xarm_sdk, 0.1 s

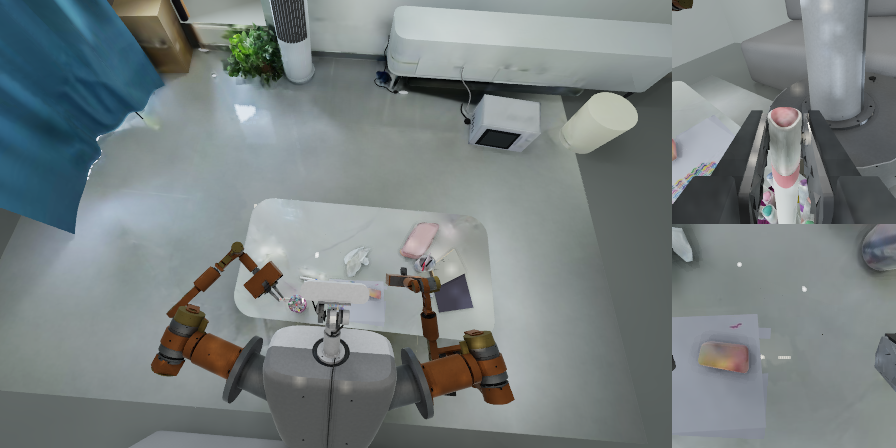R 323 -293 234, 27 0 -96, 0 -100 0, 84. L 188 254 264, -65 -73 -22, -70 69 -20, 12. Camera 77 -2 1591, 34 2 -94, 8 -100 1
right.set_servo_cartesian([323.5, -292.9, 234.3, -179.7, -15.9, -0.3])
right.set_gripper_position(850)
left.set_servo_cartesian([188.3, 254.1, 264.5, -138.5, -72.5, -174.7])
left.set_gripper_position(120)

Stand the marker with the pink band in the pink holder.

right.set_servo_cartesian([320.4, -289.8, 232.1, -179.7, -15.5, -0.1])
left.set_servo_cartesian([184.5, 246.2, 253.7, -139.9, -72.3, -173.4])
left.set_gripper_position(0)
